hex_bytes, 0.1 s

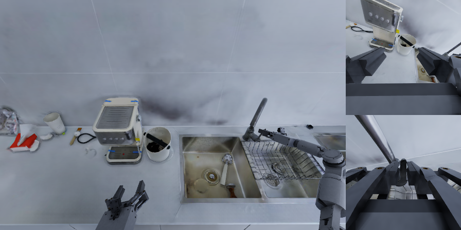R 521 714 631, -22 53 82, 95 29 7, 16. L -145 584 257, 6 40 91, 95 -31 8, 66. Base. Camera 992, 0 68 73, 100 0 0

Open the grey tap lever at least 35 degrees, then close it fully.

800800800800800800DB78008008008008008001C2800800800
